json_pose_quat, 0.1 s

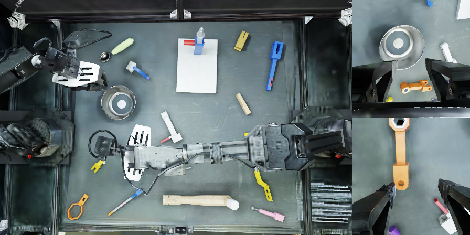R -41 135 90, 3 24 -97, 98 -21 -3, 49. L 144 232 157, -10 -37 -92, -8 -92 38, 40. Camera 1 -7 855, 8 2 -100, 0 -100 -2
{"right": {"position": [-0.041, 0.135, 0.090], "rotation": [0.086, -0.774, -0.621, -0.086], "gripper": 0.049}, "left": {"position": [0.144, 0.232, 0.157], "rotation": [0.191, 0.980, -0.047, -0.043], "gripper": 0.040}}

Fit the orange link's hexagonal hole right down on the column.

{"right": {"position": [-0.052, 0.138, 0.091], "rotation": [0.099, -0.773, -0.616, -0.113]}, "left": {"position": [0.145, 0.237, 0.148], "rotation": [0.181, 0.981, -0.035, -0.054]}}
